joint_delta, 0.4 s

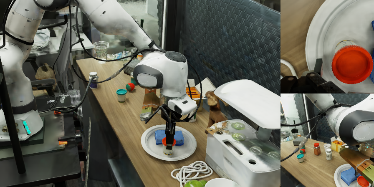R joints -14 30 -16 -110 11 139 -16, 547 -306 55, 0 0 -100, 36 93 0, 73. Camera 229 -1097 745, 22 84 -50, 97 -24 1

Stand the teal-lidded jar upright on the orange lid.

R546414489425472488550501
